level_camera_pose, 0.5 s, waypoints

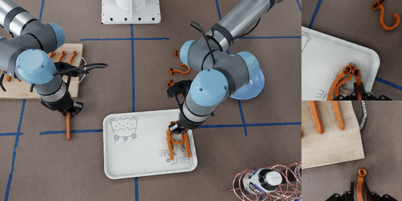R -245 797 312, 0 100 0, 99 0 -17, 25. L 156 771 248, 0 100 -1, 91 0 41, 10. Camera 814, 5 91 42, 100 -6 0
R439699328500600500599500483025 L539693312500600499591500541010

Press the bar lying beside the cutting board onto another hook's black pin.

R439697328500600500599500483000 L539695312500600500591500541000
